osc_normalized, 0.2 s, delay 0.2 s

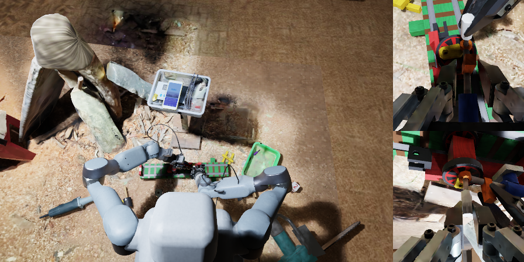R 382 -5 166, 60 26 -75, -35 94 4, 11. L 388 32 145, -14 -70 -70, -99 14 6, 23. Camera 25 -30 1568, 40 1 -92, 3 -100 0

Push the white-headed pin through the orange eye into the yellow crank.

[-0.010, 0.003, -0.004, 0.004, 0.004, 0.002, 1.00, 0.000, 0.000, 0.000, 0.000, 0.000, 0.000, 0.53]
